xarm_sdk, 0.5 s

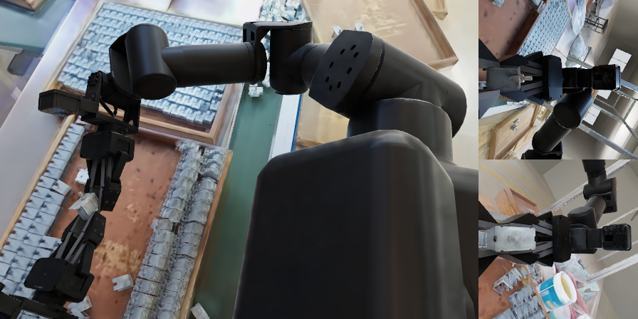R 399 -93 254, -18 96 -20, 88 6 -47, 20. L 400 -54 262, -2 -99 -17, -89 -6 46, 23. Camera 124 32 830, 9 -41 -91, -98 -22 0
right.set_servo_cartesian([399.1, -93.2, 253.8, -113.2, -58.9, 30.6])
right.set_gripper_position(163)
left.set_servo_cartesian([400.2, -54.4, 261.8, 110.3, -60.6, -18.9])
left.set_gripper_position(187)

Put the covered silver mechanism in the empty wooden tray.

right.set_servo_cartesian([400.0, -93.8, 254.4, -113.1, -59.0, 30.6])
right.set_gripper_position(0)
left.set_servo_cartesian([400.2, -45.6, 262.1, 110.0, -60.5, -18.8])
left.set_gripper_position(368)
